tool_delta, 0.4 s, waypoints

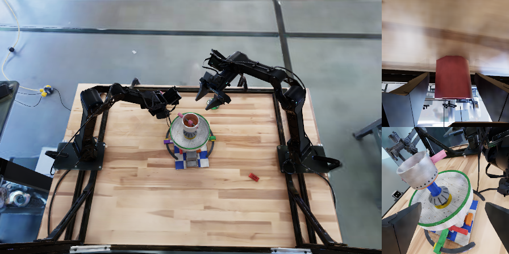R 56 826 495, -67 39 -63, -47 42 77, 79. L -153 998 635, -10 71 70, -99 0 -15, 57. Camera 1024, 1 91 42, 100 -1 0

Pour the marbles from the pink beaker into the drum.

R500500500500500500501 L500499504500500500458
